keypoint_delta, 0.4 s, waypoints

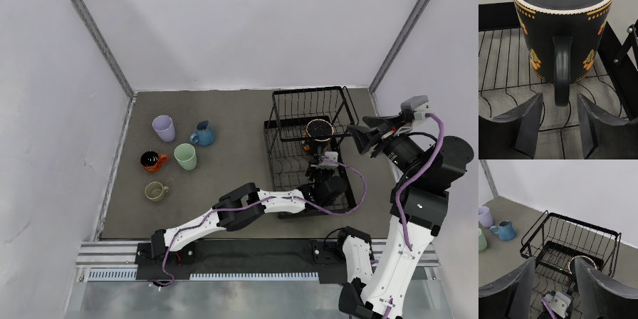R 274 524 380, -49 -1 87, 87 -1 49, 43. L 269 890 476, 8 11 99, 100 0 -8, 38. Camera 962, -3 88 48, 100 3 0

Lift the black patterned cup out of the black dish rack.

R500500500496500498504500502 L504504538505477501496477502
